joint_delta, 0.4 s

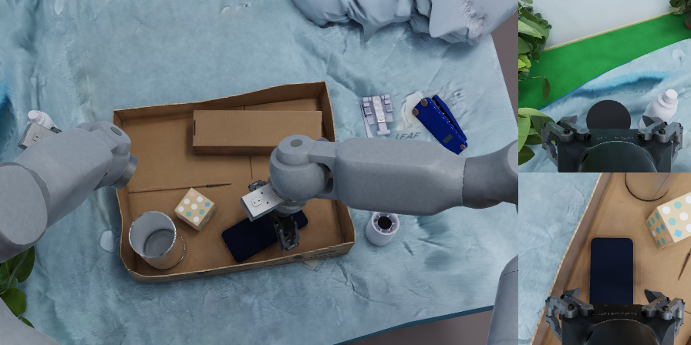R joints 6 59 -72 94 13 -39 -53, 414 -48 30, -1 18 -98, 95 30 5, 100. L joints 129 79 -40 -91 148 -30 -37, 578 363 158, 33 56 -76, 86 -51 0, 101. Camera 99 35 1261, 33 -7 -94, -21 -98 0

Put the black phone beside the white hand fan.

R488508497486498505509460 L500500500500500500500501
